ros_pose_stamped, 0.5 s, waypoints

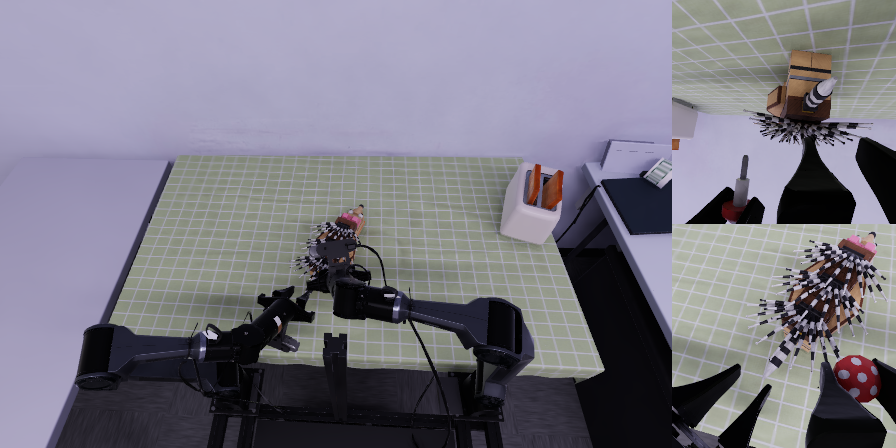R 217 51 210, 61 15 -78, 22 -98 -2, 31. L 191 145 147, 76 -34 -55, 35 93 -8, 35. Camera -195 18 1016, 57 4 -82, 3 -100 -2
right_pose: {position: {x: 0.2175, y: 0.0512, z: 0.2102}, orientation: {x: -0.938, y: -0.099, z: -0.329, w: 0.044}}
right_gripper: {position: 0.0314}
left_pose: {position: {x: 0.1907, y: 0.1449, z: 0.1467}, orientation: {x: 0.139, y: 0.870, z: -0.122, w: 0.457}}
left_gripper: {position: 0.0345}

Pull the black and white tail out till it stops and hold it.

right_pose: {position: {x: 0.2218, y: 0.0495, z: 0.2137}, orientation: {x: -0.935, y: -0.091, z: -0.342, w: 0.034}}
right_gripper: {position: 0.0000}
left_pose: {position: {x: 0.1979, y: 0.1396, z: 0.1076}, orientation: {x: 0.230, y: 0.873, z: -0.021, w: 0.429}}
left_gripper: {position: 0.0343}
